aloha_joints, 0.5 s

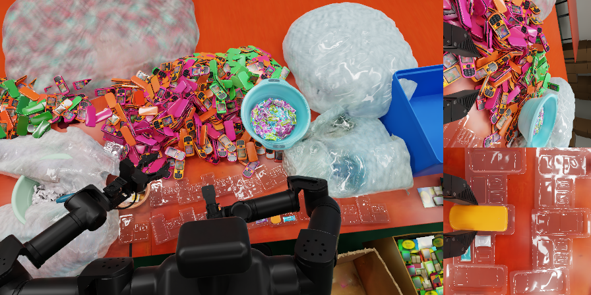R joints -50 -32 96 -124 -126 0 -86, 214 -12 52, 7 2 -100, 14 -99 -1, 44. L joints -32 86 -60 -124 68 6 2, 457 189 210, 66 -56 -50, -65 -76 0, 57. Camera 28 -31 1261, 40 -2 -92, -10 -99 -2
[-0.560, 1.493, -1.051, -2.165, 1.185, 0.097, 0.038, 0.53, -0.872, -0.556, 1.680, -2.166, -2.208, 0.003, -1.494, 0.41]

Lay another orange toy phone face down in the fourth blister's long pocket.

[-0.562, 1.495, -1.048, -2.167, 1.187, 0.099, 0.041, 0.54, -0.894, -0.552, 1.720, -2.147, -2.204, -0.002, -1.464, 0.00]
